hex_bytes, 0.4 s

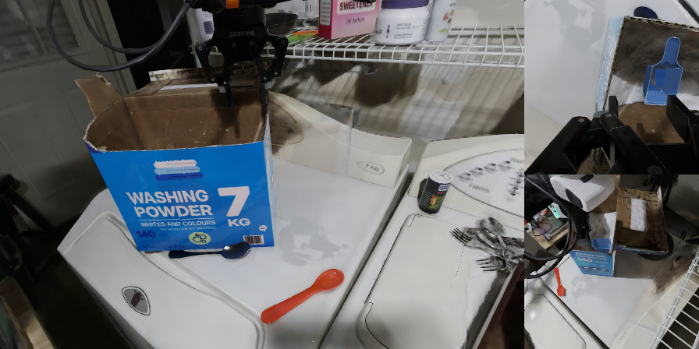R -39 159 459, -3 100 2, -99 -3 -15, 47. Camera 446, -5 57 82, 100 8 0

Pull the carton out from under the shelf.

7E277385D82181A8C170F
